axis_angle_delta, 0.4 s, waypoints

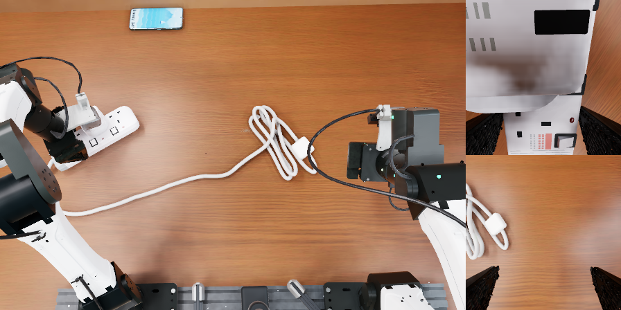R 268 -245 164, 49 -4 -87, -4 -100 2, 88. L 348 400 34, 0 -16 -99, -86 -51 8, 69. Camera 20 20 873, 33 2 -94, -1 -100 -2

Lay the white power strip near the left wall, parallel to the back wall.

right position: 0.0 0.0 0.0; rotation: -0.71 -0.35 0.61 0.1; gripper: 8.8
left position: 0.6 13.3 1.5; rotation: 0.01 -0.57 -0.82 7.5; gripper: 2.7
